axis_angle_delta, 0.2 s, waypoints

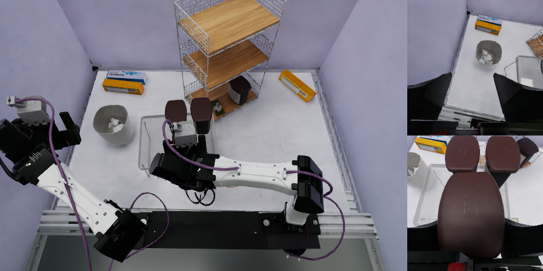R 202 59 219, 89 12 -44, 14 -99 2, 73. L 222 434 314, 89 15 -42, 17 -99 0, 89. Camera -156 -10 940, 49 2 -87, 0 -100 -2

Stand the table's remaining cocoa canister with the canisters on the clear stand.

right position: 0.6 2.0 1.3; rotation: 0.31 -0.79 -0.53 5.4; gripper: 3.2
left gripper: 8.9
